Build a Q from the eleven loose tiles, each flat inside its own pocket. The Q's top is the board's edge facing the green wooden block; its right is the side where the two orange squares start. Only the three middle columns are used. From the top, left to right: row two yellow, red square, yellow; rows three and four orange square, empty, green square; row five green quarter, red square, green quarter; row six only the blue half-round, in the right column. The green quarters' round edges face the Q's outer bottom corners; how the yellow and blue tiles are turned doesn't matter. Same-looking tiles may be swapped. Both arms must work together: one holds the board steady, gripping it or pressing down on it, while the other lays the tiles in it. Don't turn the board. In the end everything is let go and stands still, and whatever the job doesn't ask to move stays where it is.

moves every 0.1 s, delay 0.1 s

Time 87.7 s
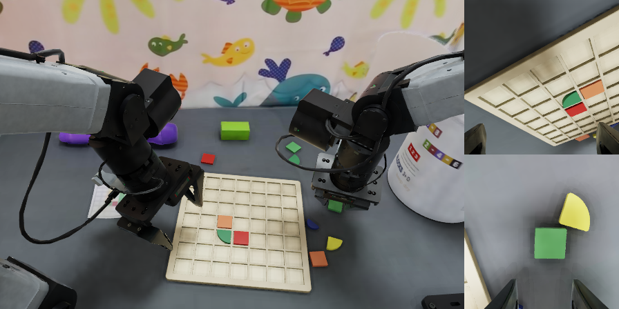C544 R554622345510598519595497469037 L487616327541591498545482587079

R505500508505501500500 L492504490486471501500
R506501508504501499500 L492505490486471501500
R505499508504501499500 L493508492488477501500
R505499507504501499500 L493511492491482501500
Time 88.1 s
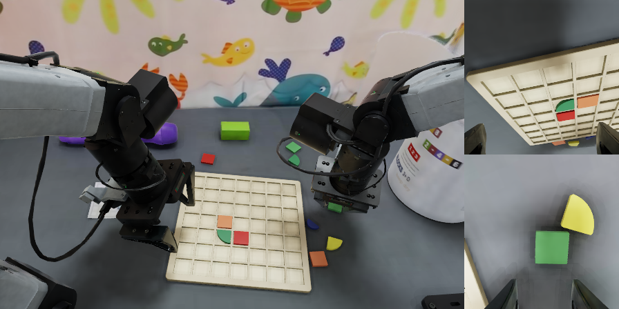C544 R553624345508597521595499469037 L487616326541591498518494598079

R506500507504501498500 L494513493493487501500
R506500507503501498500 L494513493494489501500
R506499507503501498500 L494511493495492501500
R505498507503501498500 L494509493495495502500
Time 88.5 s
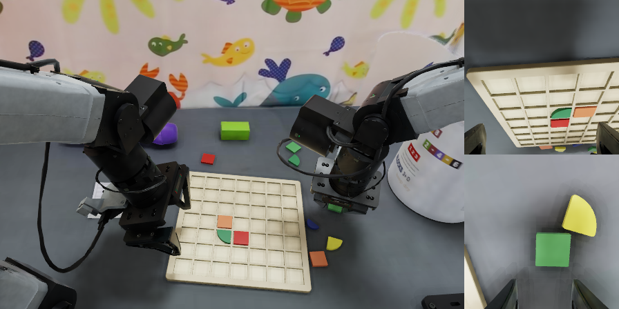C544 R553625345508597521595499469037 L487617326541591499509497600079

R505497507503501499500 L494508493496497502500
R505497507504501499500 L494507494497498501500
R505496507504501499500 L494506494497498501500
R505496506503501499500 L494506494497498501500
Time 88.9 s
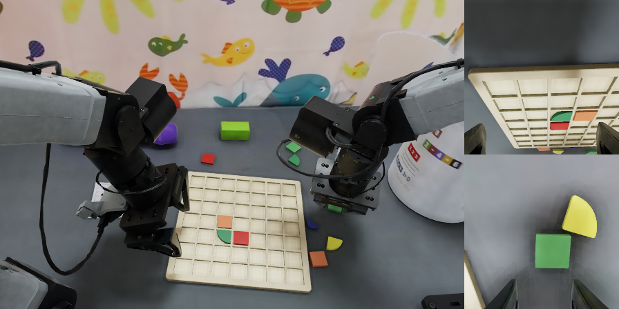C544 R554625346509597521595498469037 L486618325541591499507499600079

R503496505 L496505495
R502496504 L497504496
R500496502 L498502497
R500497501 L499501498
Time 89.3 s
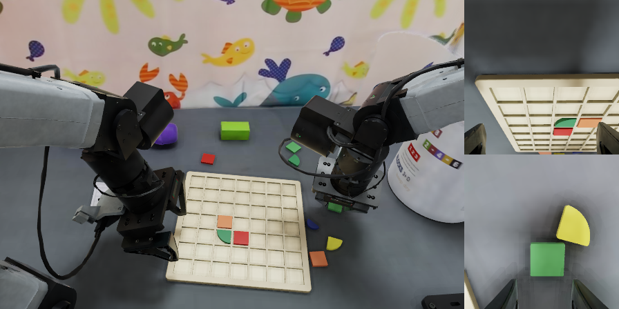C544 R555625347510597523594498467037 L485620324540591497505501600079

R499497501
R499498500
hold
R500500500 L500503500
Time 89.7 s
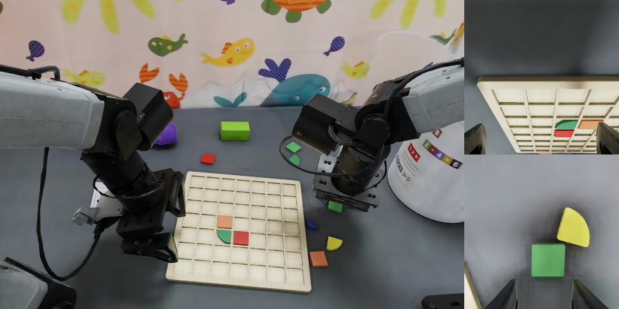C544 R555624347510597524594499467037 L485620324540591497505501600079

R500501500 L500506500
L500508501
R500502500 L500509501
R500503500 L500510501
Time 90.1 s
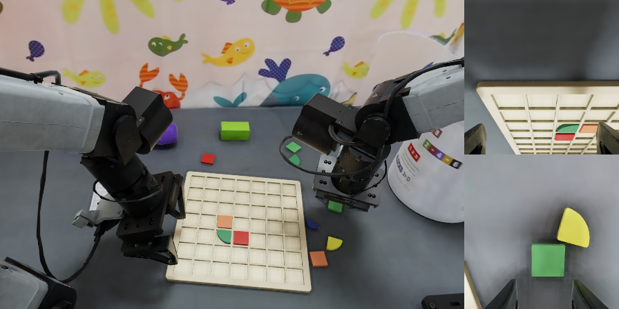C544 R555624347510597524595498468037 L485621324540591497505501600079

R500503500 L500508500
R500503500 L500505500
R500503500 L501503501
R500503499 L501502502
